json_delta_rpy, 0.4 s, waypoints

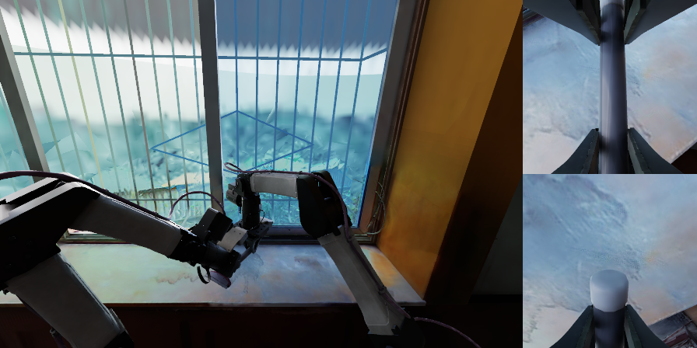R 343 18 94, -1 -1 -100, -57 -82 1, 17. L 273 67 92, 57 -39 -72, -57 -82 -1, 17. Camera -254 5 552, 95 -3 -31, -2 -100 2

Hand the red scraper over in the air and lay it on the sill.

{"right": {"position": {"x": -1.0, "y": 1.0, "z": 6.2}, "rotation": {"roll": -0.1, "pitch": 0.4, "yaw": -0.2}, "grip": 1.00}, "left": {"position": {"x": -0.3, "y": -1.1, "z": 1.1}, "rotation": {"roll": -0.4, "pitch": -0.1, "yaw": -0.2}, "grip": 0.00}}
